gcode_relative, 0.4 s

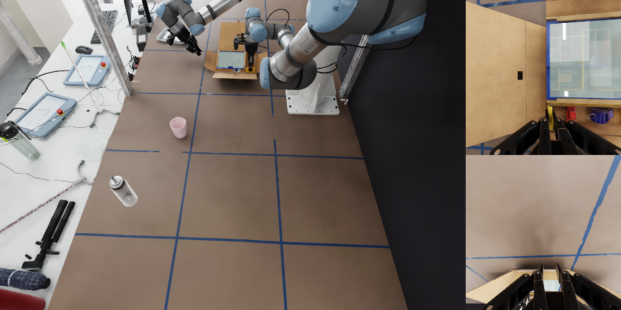R 629 -315 55, -57 1 -82, -3 -100 0, 30. L 318 -198 30, 0 8 -100, -2 -100 -8, 10. Camera 372 1111 1020, 2 -57 -82, -100 -3 -1

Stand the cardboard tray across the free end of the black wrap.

T1 G91 G1 X0.0 Y0.0 Z0.0 A0.0 B0.0 C0.0 S31.0
T2 G91 G1 X0.4 Y-0.3 Z-0.1 A0.0 B0.0 C0.0 S23.0
